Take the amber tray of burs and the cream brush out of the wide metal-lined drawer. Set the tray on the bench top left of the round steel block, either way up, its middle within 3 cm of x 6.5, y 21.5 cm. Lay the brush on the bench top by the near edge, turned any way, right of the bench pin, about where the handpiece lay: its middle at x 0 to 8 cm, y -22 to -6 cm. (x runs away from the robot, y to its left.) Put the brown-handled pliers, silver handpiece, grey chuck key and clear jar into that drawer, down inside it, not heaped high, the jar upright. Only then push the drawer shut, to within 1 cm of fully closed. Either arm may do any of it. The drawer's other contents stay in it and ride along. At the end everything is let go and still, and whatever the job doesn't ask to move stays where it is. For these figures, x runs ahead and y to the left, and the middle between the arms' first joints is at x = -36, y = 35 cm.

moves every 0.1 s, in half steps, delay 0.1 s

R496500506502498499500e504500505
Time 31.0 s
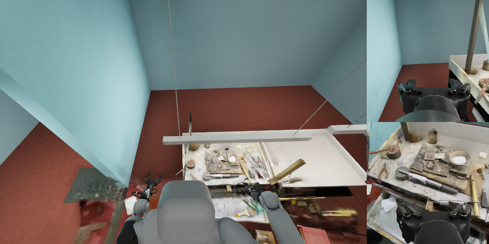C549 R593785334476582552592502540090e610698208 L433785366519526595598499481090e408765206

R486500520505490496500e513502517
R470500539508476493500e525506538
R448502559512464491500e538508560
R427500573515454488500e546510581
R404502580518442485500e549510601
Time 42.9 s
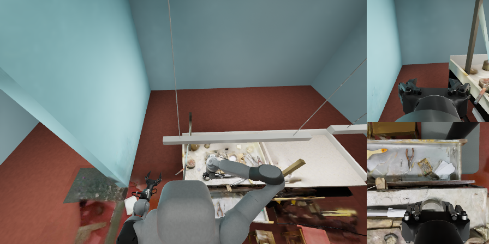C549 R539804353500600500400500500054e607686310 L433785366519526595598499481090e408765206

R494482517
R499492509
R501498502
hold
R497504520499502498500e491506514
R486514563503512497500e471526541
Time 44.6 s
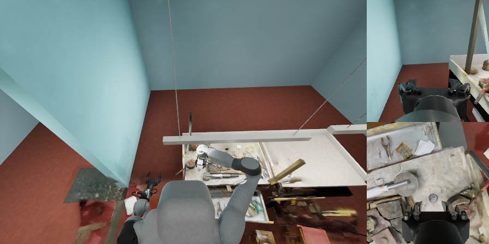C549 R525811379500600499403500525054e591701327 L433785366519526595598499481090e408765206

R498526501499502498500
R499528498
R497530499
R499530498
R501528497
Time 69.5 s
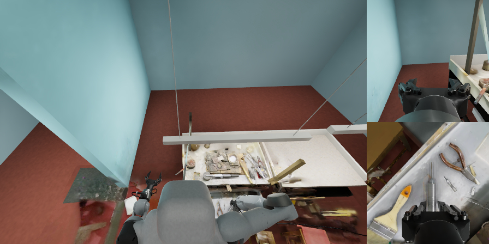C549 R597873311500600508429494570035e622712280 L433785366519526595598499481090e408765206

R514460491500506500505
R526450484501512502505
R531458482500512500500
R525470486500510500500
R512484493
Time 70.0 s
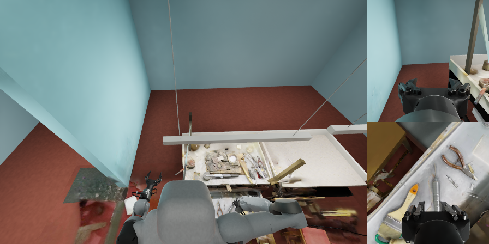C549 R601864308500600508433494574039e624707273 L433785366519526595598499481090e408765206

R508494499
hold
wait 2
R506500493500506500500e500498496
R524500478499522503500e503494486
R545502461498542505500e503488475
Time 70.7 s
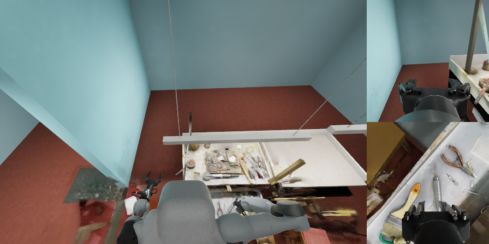C549 R602863307499600508439493579039e625705269 L433785366519526595598499481090e408765206

R566502449497554503500e505484468
R574498448499556503500e504482466
R570494458500550500500e503482469
R554496468499532498500e502488478
R525498486502512499500e501494491
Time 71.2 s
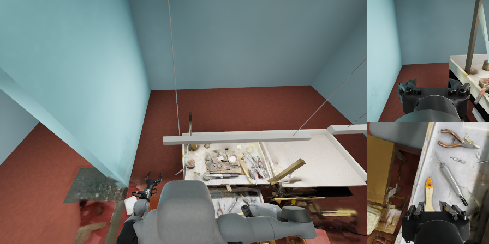C549 R615863298499600507475493597039e625702264 L433785366519526595598499481090e408765206

R509500495
R502500495
hold
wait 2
R501510497
R500518500
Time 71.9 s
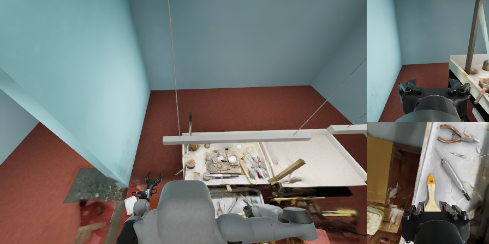C549 R617863298499600509479492597039e625702263 L433785366519526595598499481090e408765206

R497526499497498499500
R496528500497496499500
R496528501
R498528501
R499526498
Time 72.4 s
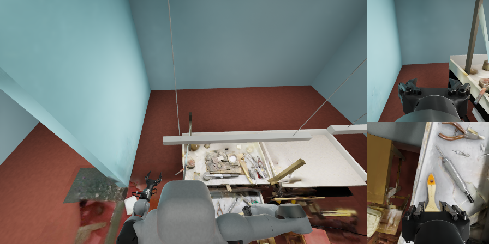C549 R617869298500600508478492597039e625706269 L433785366519526595598499481090e408765206

R497524499
R497520499
R497518499
R497512499
R497508499
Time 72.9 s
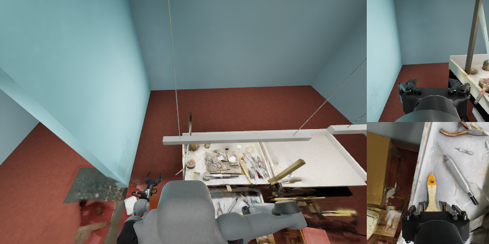C549 R617873298500600508477492597039e624709273 L433785366519526595598499481090e408765206

R497506499500500500460
R497504499500500500460
R499502496500500500471
R499502498500498500475
R490500495500498500475
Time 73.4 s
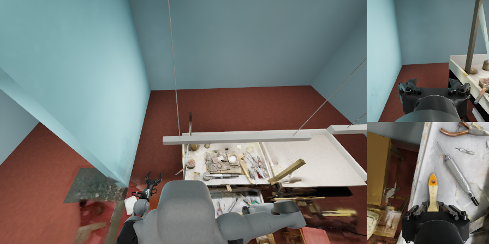C549 R617873298500600508477492597025e623710273 L433785366519526595598499481090e408765206

R479500495498500501475
R470500494
R471500496
R467500498
R465500498
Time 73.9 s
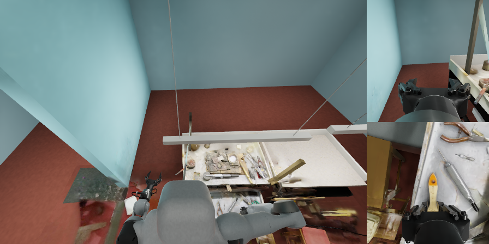C549 R612873297500600507477493597025e624710273 L433785366519526595598499481090e408765206

R467496498
R469492497
R474470499
R478450500
R485420516500508500490
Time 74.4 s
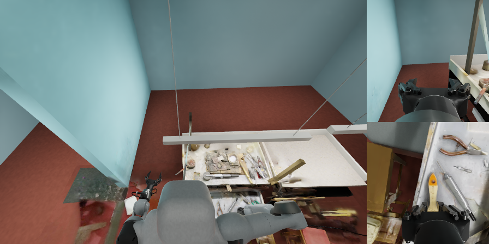C549 R605868296499600506477494597025e624706269 L433785366519526595598499481090e408765206

R487402528500514500490
R487390550500522500490
R487388554498526501490
R483386562501524502490
R482388560500524500490
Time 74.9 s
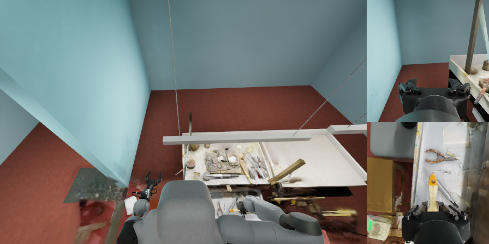C549 R601846303500600502492498600025e625697254 L433785366519526595598499481090e408765206

R483388556500524500490
R480390559501524502490
R485402551501522502490
R486414548500518500490
R489438534500512500490
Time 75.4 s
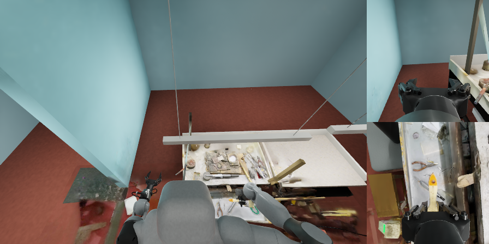C549 R597819315500600498514502599025e624695243 L433785366519526595598499481090e408765206

R491458527501506502490
R495480510
R500492506
hold
hold
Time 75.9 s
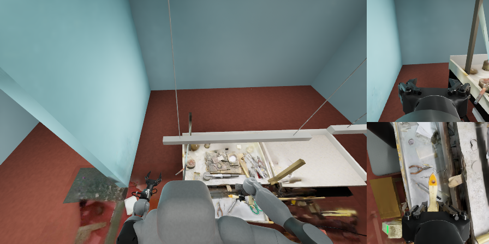C549 R596814318499600499517502599025e625696246 L433785366519526595598499481090e408765206

R505500518e503504514
R511502562e508516555
R513500617501500497490e511528601
R503496653e504534629
R486492649503496501490e497532625
R480494604e493522588
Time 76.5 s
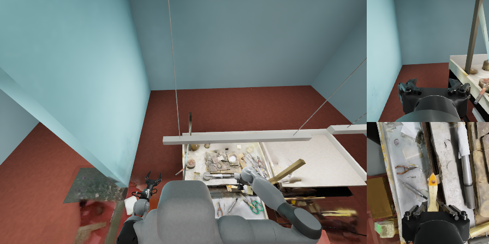C549 R598813340500600499518501598025e626700259 L433785366519526595598499481090e408765206

R487496550e495508543
R494500513
hold
hold
hold
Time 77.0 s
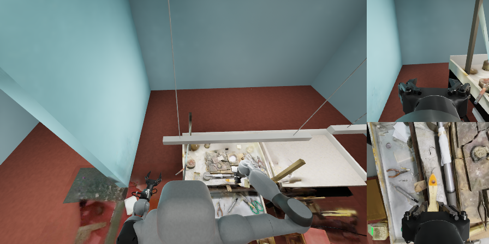C549 R597812349499600499517501599025e625702269 L433785366519526595598499481090e408765206

R497510503
R494518507
R493524509
R495526508
R497526508
R498526505
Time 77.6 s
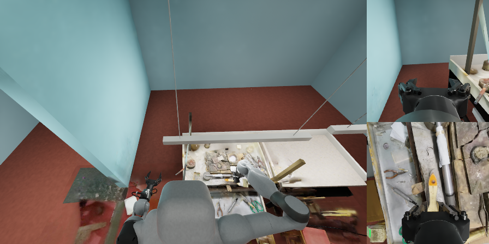C549 R596817352499600500517501599025e624703273 L433785366519526595598499481090e408765206

R496522501
R498518501
R498512501
R500508500
R499506498500500500515
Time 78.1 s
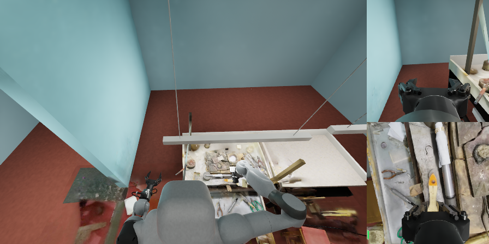C549 R595821352499600499517501599025e624704275 L433785366519526595598499481090e408765206

R500504500500500500515
R502490499500500500513
R502478499500500500505
R514460497503506501495
R526450494505510502495
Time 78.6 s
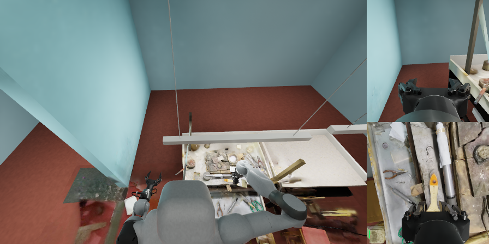C549 R595818352499600499517501598038e624704273 L433785366519526595598499481090e408765206

R529458493505510502500
R523470493503508503500
R511484496
R506492500
hold
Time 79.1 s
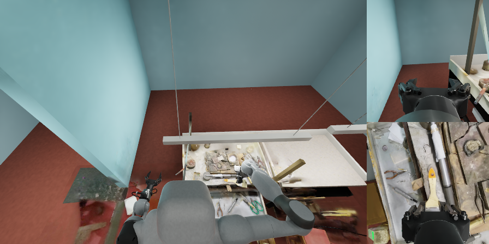C549 R600811350497600501523499597035e625702267 L433785366519526595598499481090e408765206

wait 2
R503498503503502501500e500498496
R507498508504510505500e501496491
R514498514508520510500e502494484
R528496523513530512500e503494473
R541494529516540515500e502494465
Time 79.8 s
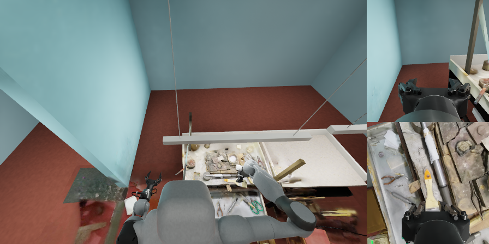C549 R601810354490599508535496594035e625701263 L433785366519526595598499481090e408765206

R553492533520548518500e501496459
R569492534522554519500e502500454
R582492531523560521500e500508451
R591492531523564521500e498516449
R597494529523564521500e497522454
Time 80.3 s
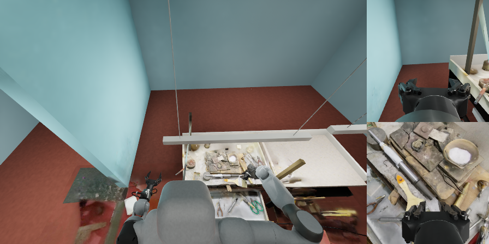C549 R617808363482592534576491564035e625702254 L433785366519526595598499481090e408765206

R598500520521562520500e495526459
R595508508517560517500e494528462
R584514500512554515500e494528468
R568518493509544514500e495526476
R550516491506532510500e495520482
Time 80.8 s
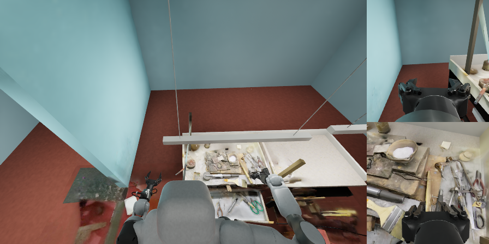C549 R639809366491584554598498520035e624707246 L433785366519526595598499481090e408765206

R531512492502520506500e498512488
R513506495501508502500e498506494
R506504498
R503504497
R501502497
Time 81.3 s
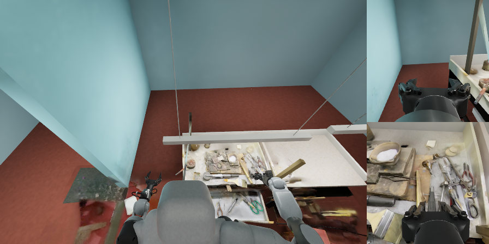C549 R643811365493583556599501511035e624709244 L433785366519526595598499481090e408765206

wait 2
R499510503500504500500
R498516507500506500500
R495522510499506498500
R497522514499506498500
R497522514
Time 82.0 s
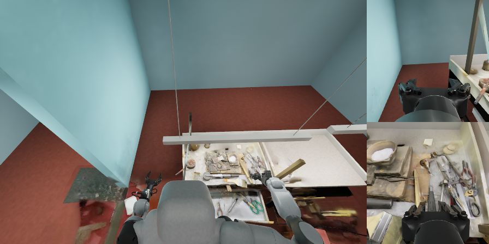C549 R642814367496582557600501506035e625708248 L433785366519526595598499481090e408765206

R499522515
R501520515
R502518512
R504514509
R503514507
